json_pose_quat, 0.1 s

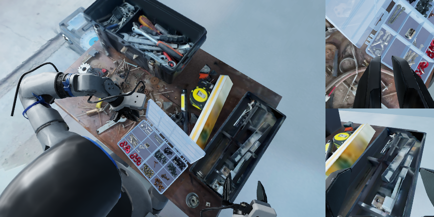R 228 -277 142, 89 36 -27, 36 -93 -4, 82. L 196 105 90, 4 -55 -83, -89 -40 23, 12. Camera 116 -68 680, 26 19 -95, 60 -80 0
{"right": {"position": [0.228, -0.277, 0.142], "rotation": [0.127, -0.787, -0.134, -0.589], "gripper": 0.082}, "left": {"position": [0.196, 0.105, 0.090], "rotation": [0.238, 0.821, -0.492, 0.167], "gripper": 0.012}}

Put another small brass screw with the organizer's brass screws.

{"left": {"position": [0.227, 0.135, 0.081], "rotation": [0.206, 0.847, -0.449, 0.198], "gripper": 0.011}}
